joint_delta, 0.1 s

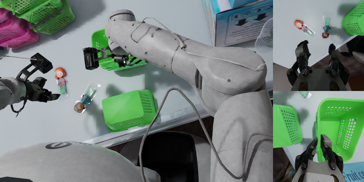R joints -22 -86 1 -60 -47 -37 44, 427 109 139, 4 43 -90, 98 18 12, 8. L joints 68 -8 -44 -122 27 8 -57, 298 355 196, 21 -1 -98, -54 -83 -11, 65. Camera 149 -203 878, 20 30 -93, 4 -95 -30

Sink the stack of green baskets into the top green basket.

R490490491524485499480492 L500500500500500500500501
